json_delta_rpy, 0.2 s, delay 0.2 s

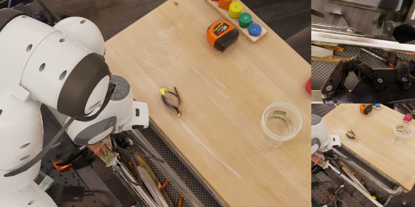R 292 109 -106, -6 4 -100, -17 98 5, 70. Camera 73 -373 1231, 26 34 -90, 80 -61 0

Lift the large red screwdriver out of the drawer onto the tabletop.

{"arm": {"position": {"x": 0.1, "y": 0.0, "z": 0.5}}}
